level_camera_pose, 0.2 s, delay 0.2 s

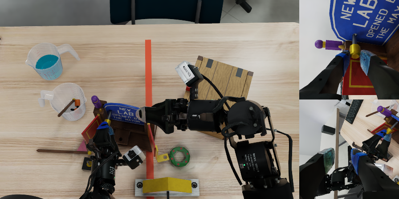R -13 575 240, -91 37 19, 41 81 41, 22. L -109 762 284, -2 13 99, 25 96 -12, 15. Camera 865, 0 90 43, 100 0 0
R497644310409537519541581541022 L473690321498513599525596488015

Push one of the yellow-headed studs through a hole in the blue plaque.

R497644310409537519541581541023 L473691323498513599524596488000
